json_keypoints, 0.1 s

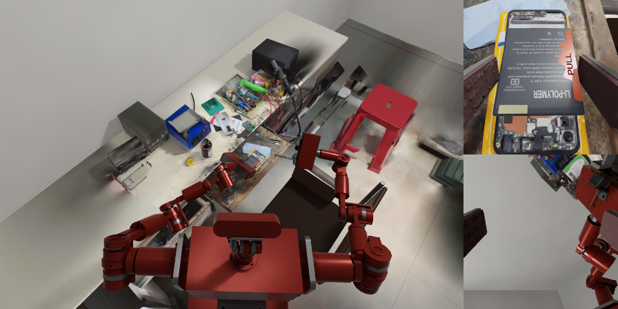R 563 -171 132, 17 98 6, -70 17 -69, 89. L 566 -40 -37, 54 -46 -71, -64 -77 1, 64. Camera -166 29 1185, 54 2 -84, 3 -100 0
{"right": {"points": [542.8, -289.2, 124.1, 601.8, -180.4, 169.4, 525.0, -162.1, 93.9]}, "left": {"points": [500.6, 14.8, 47.8, 538.9, -72.4, -36.4, 592.3, -7.8, -37.3]}}

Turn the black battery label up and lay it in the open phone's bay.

{"right": {"points": [542.8, -288.9, 124.0, 601.6, -180.0, 169.0, 525.3, -161.9, 94.0]}, "left": {"points": [505.6, 14.3, 44.5, 557.9, -59.0, -37.7, 585.4, -26.2, -38.3]}}
